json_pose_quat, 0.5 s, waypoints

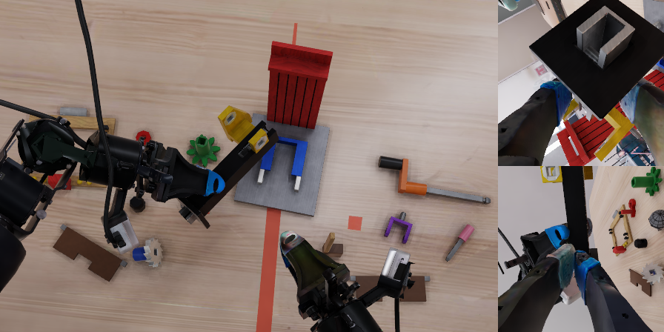R 216 -21 176, 79 59 -17, -14 -11 -98, 0. L 283 72 160, 0 -91 -41, 38 38 -84, 34. Camera 45 9 909, 33 3 -94, 9 -100 0
{"right": {"position": [0.216, -0.021, 0.176], "rotation": [0.574, -0.686, 0.342, -0.289], "gripper": 0.000}, "left": {"position": [0.283, 0.072, 0.160], "rotation": [0.104, 0.164, 0.825, -0.531], "gripper": 0.034}}

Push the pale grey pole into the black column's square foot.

{"right": {"rotation": [0.575, -0.685, 0.342, -0.288]}, "left": {"position": [0.242, 0.136, 0.186], "rotation": [0.062, 0.278, 0.883, -0.373], "gripper": 0.000}}
